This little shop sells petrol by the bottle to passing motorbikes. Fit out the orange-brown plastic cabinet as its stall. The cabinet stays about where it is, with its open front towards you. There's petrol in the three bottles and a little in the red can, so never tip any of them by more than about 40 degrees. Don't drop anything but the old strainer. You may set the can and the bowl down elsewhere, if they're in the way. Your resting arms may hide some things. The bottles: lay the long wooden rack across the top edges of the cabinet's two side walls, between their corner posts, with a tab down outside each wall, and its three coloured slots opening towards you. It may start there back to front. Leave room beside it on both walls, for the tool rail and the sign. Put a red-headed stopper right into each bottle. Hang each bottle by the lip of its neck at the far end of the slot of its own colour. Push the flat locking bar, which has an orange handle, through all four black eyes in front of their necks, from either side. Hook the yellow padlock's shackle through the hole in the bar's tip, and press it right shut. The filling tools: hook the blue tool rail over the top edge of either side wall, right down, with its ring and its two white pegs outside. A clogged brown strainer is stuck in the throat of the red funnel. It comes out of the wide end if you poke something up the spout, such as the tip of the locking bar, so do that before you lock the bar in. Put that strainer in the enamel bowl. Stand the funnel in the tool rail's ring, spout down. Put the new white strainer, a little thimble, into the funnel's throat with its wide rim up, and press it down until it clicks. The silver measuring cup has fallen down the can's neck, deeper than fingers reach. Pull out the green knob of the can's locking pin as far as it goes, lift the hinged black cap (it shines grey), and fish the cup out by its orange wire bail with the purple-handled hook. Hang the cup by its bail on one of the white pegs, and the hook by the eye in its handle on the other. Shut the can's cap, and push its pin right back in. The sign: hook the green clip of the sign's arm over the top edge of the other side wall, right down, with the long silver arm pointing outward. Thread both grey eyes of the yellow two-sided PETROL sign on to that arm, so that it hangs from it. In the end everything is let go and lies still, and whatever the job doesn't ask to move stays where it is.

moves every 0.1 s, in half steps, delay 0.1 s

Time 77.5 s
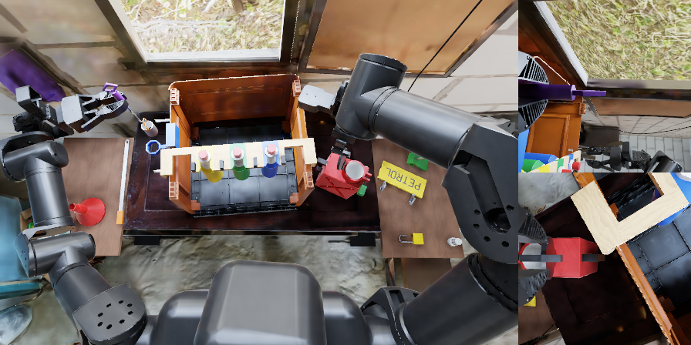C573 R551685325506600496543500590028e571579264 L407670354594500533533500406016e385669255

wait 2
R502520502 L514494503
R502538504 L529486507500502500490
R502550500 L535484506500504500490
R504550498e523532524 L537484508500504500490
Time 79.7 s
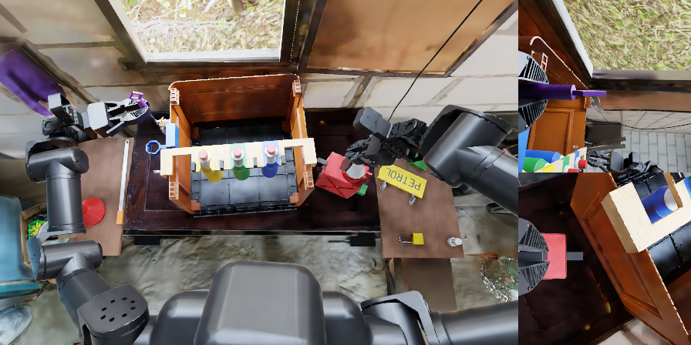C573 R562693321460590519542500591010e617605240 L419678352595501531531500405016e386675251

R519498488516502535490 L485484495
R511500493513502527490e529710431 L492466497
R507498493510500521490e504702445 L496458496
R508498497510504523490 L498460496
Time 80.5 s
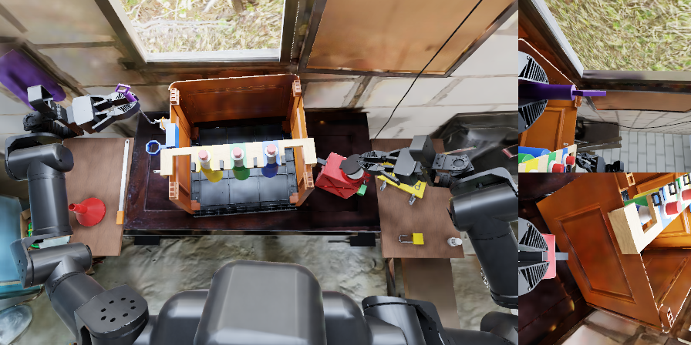C573 R569695317428561533542500591010e624662212 L416667351595501532532501405016e382671247

R525512491521502544490 L452556463511472505490
R527514489523502546490 L451576455510470503490
R527522489525500552491 L455592450504468502490
R527528491526500558490 L459588452504466500490
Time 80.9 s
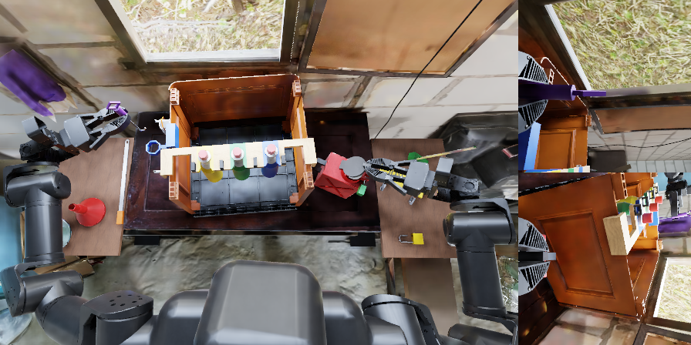C573 R575699314414531540542499591010e615677204 L406676344586500550550510414016e378675231

R518524498521502544490 L470590447502462496490
R510514503515502531490 L478594446499456494490
R507502505507502513490 L492592441497454492490
R503496508503502506490 L500588438495452490490
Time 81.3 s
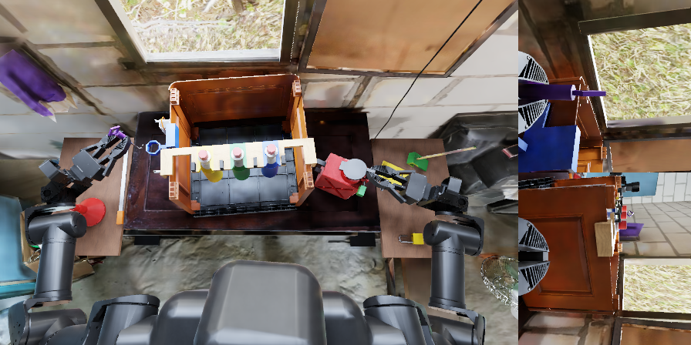C573 R578704312409502542542500591010e604690206 L400693336567496574574511434016e381682210

R501492506 L514584436493454491490
R500492504 L522580437493454491490
R500492504 L534576438493454491490
R500492504 L546576439491454493490
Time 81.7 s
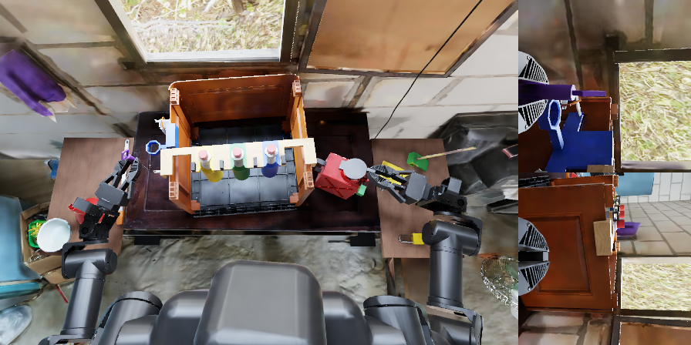C573 R578704312409501542542500591010e604690207 L401710324536497593593504464016e392688189

R500492504 L552554457491468495490
R500492504 L551532473493480495490
R500492504 L527510489498490498490
R500492504 L514506495
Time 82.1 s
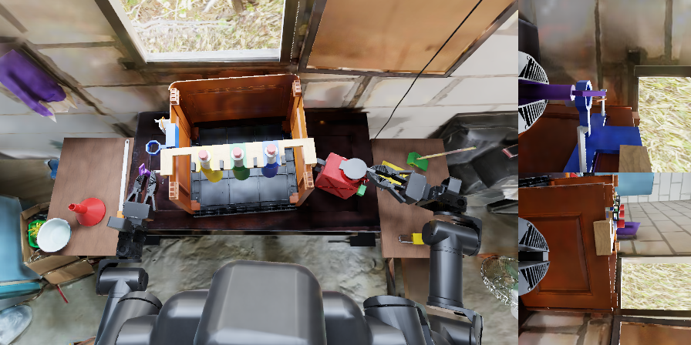C573 R578704312409501542542500591010e604690207 L410720317516500599599500484016e404691178

R500494502
R500494502
R500494500
R500494500
R500494500
R500494500
R502498500505500506490 L510500499
R504502500507500509490 L520500496
R506512499508500517490 L526500495
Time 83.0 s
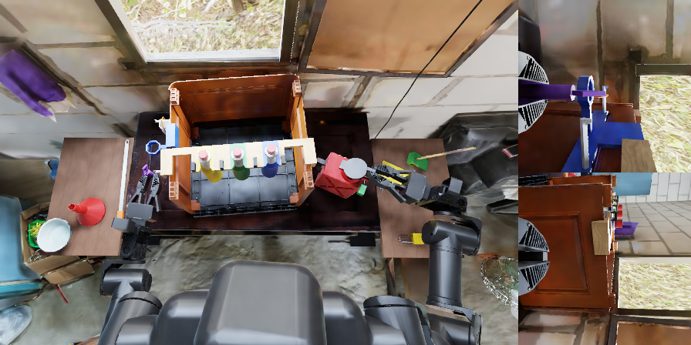C573 R578704313409498542542499591010e603691208 L412720317515500599599500485016e406691177

R508518497510500521490 L524502496
R506520499511502525490 L524500500
R504522502510502523490 L524502500
R502516502508500517490e485510530 L526500501
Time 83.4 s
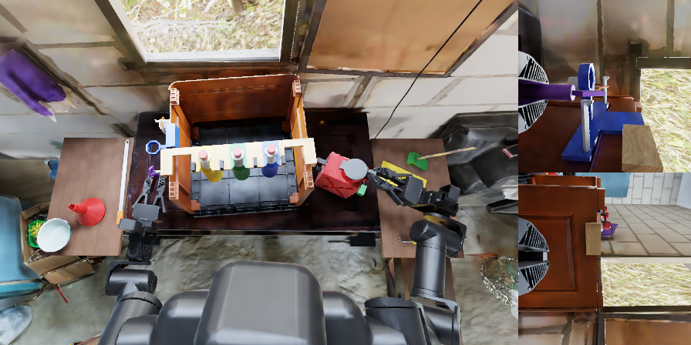C573 R579707312411482542542499591010e597696213 L416720316515501599599500485016e407692176

R502512502503500512490e496502521 L526500503
R500508500501500506530 L526498503
R498506498500500502530 L524498504
R496508498498498498531 L514498503
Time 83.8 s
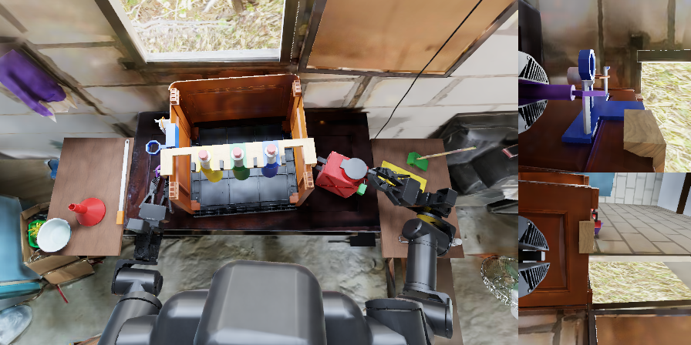C573 R580707312413473541543499590021e595697217 L421721316515501599599500485016e409693176

R498510496498498498516e514490499 L504498502
R521510486496498498522e524484498
R542516474494498499517
R517540468486498483535
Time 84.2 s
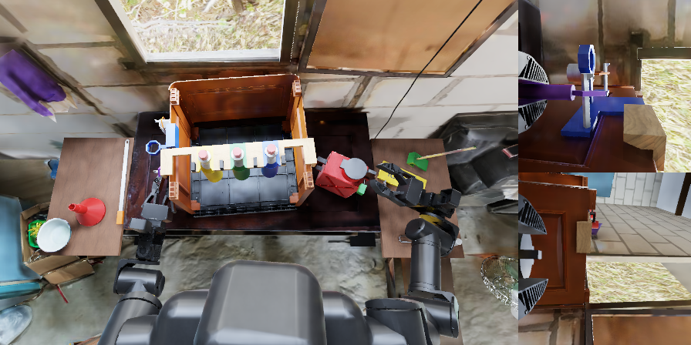C573 R583706311413472541543498590051e598695216 L423721316515501599599500485016e410693176

R485560471477498468528
R469556471478496466531
R469544475485496467519
R480528482490498481510e523476473
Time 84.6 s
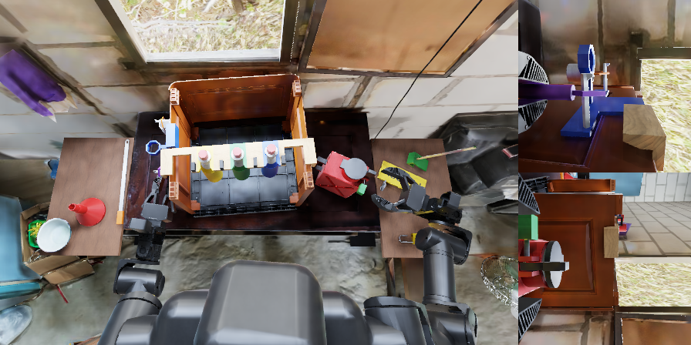C573 R582714307410494543543499590087e603691209 L423720316515501599599500485016e410693176

R493514489495498494500e513486491
R495516490
R495516492
R497512494
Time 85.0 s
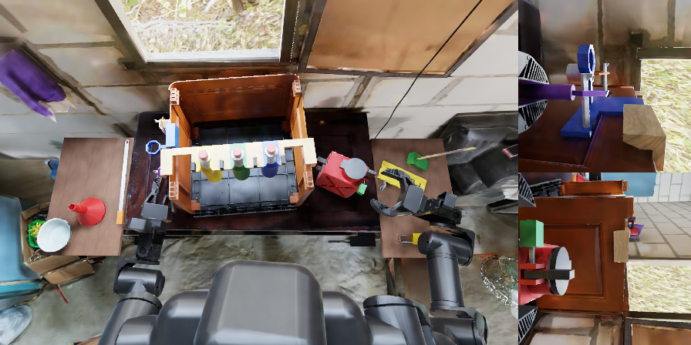C573 R581715306410499543543499590094e606689206 L423720316515501599599500485016e410693176

R497512494
R497512494
R497512494
R497512494
R497512494
R498508496
R500504498
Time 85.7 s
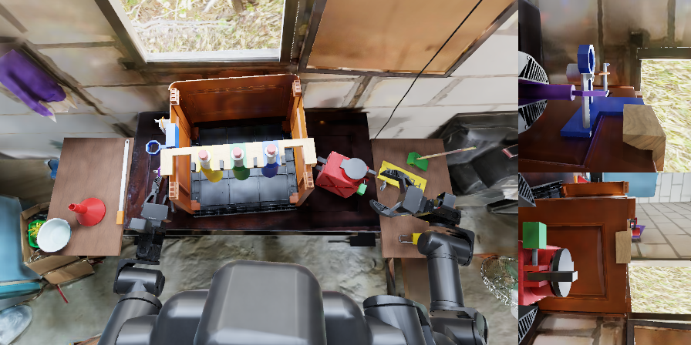C573 R581716306410500543543499590094e606688206 L422720316515501599599500485016e410693176

R500504498
R498504498
R500504498
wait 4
R501470486 L502504500
R503436472500504500500 L502508500
R491416471 L504512500
R473418473 L506514499
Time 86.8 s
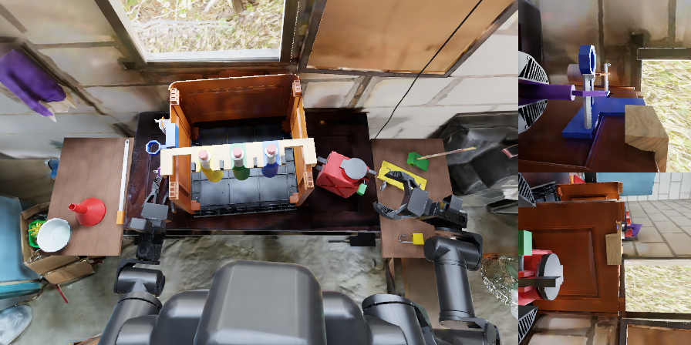C573 R581708303410500544544500590094e609684200 L422721317515501599599500485016e410693177

R449444489 L504510500498500500516
R432470507 L504504500498500500516
R437496514e486518501 L502500500500500500514
R447508515e483524510 L502502498500500500506
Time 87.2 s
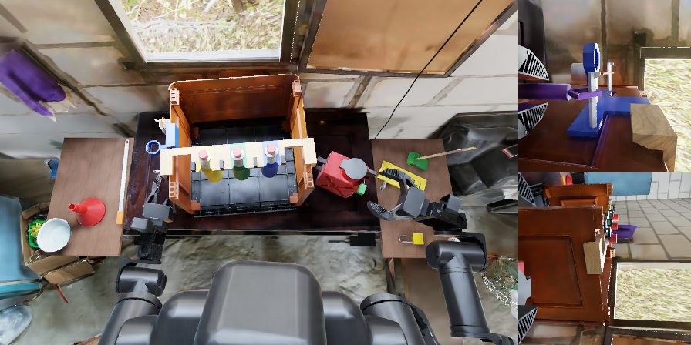C573 R571699302410501544544500590094e611679193 L423722317515501599599500485027e410693177

R471514513 L497502470
R488518505 L494502444
R500518502 L491504431
R500514502 L491504429
